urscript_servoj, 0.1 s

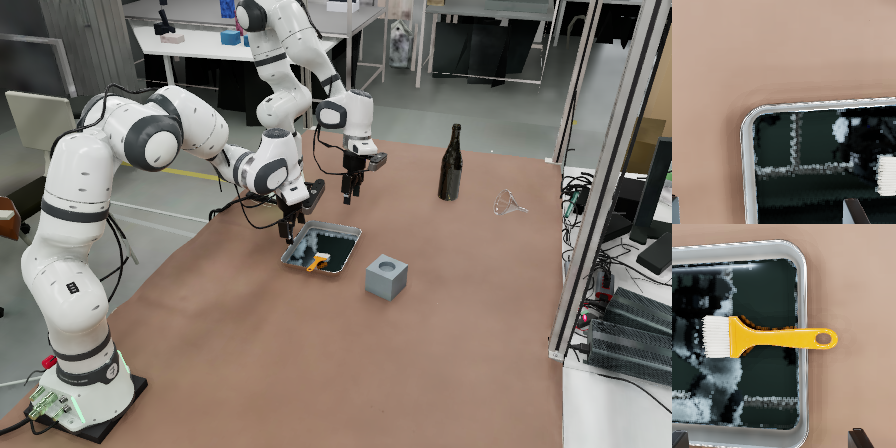R joints 60 22 9 -114 -4 147 72, 221 90 144, 3 18 -98, 2 -98 -18, 87. L joints -10 -19 -21 -164 -30 148 -3, 314 339 138, 0 -18 -98, -3 -98 18, 87. Camera 773 -1108 1018, -28 79 -54, 94 34 0
servoj([1.0511, 0.3848, 0.1614, -1.9955, -0.0723, 2.5728, 1.2526]) # right
rq_move(0) # right
servoj([-0.1786, -0.3306, -0.3603, -2.8632, -0.5178, 2.5856, -0.0508]) # left
rq_move(0) # left

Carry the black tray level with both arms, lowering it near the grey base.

servoj([1.0179, 0.3831, 0.1946, -1.9980, -0.0352, 2.5526, 1.2243]) # right
servoj([-0.1791, -0.3560, -0.3546, -2.8697, -0.4944, 2.5627, -0.0915]) # left
rq_move(1) # left
